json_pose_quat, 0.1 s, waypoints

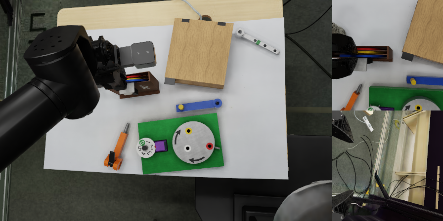R 486 -335 195, 79 22 -57, 27 -96 0, 92. L 301 461 153, 0 0 -100, -99 -14 0, 5. Camera 147 216 865, 10 17 -98, 3 -99 -17
{"right": {"position": [0.486, -0.335, 0.195], "rotation": [0.064, -0.878, -0.121, -0.459], "gripper": 0.092}, "left": {"position": [0.301, 0.461, 0.153], "rotation": [0.002, -0.754, 0.656, 0.000], "gripper": 0.005}}

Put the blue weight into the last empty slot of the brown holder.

{"left": {"position": [0.301, 0.460, 0.152], "rotation": [0.001, -0.755, 0.656, -0.001], "gripper": 0.000}}
